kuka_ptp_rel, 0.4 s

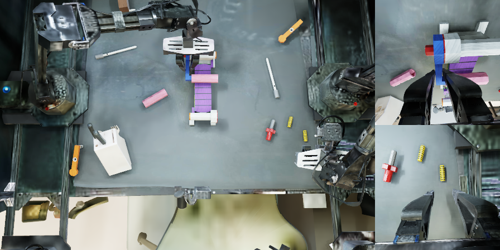R joints 67 4 36 -11 77 164, -185 -353 54, 49 -1 -87, -2 -100 0, 33. L joints 17 26 -6 -14 74 -68, 77 32 72, -25 1 -97, -3 -100 0, 11. Camera -291 28 1039, 18 1 -98, -1 -100 -1

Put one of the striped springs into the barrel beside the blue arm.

R: PTP_REL {A1 -0.44, A2 0.46, A3 2.62, A4 -0.22, A5 -3.01, A6 -0.55}
R: GRIP(33.1)
L: GRIP(0.0)
